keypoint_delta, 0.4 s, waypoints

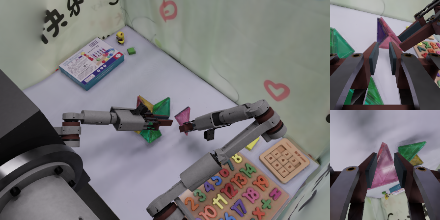R 67 805 446, -48 83 29, -85 -35 -40, 28. L -3 794 468, 82 51 26, 47 -34 -81, 18. Camera 892, -1 84 54, 100 1 0

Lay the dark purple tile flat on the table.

R524505526432480417473475465 L503514493496504503500501495
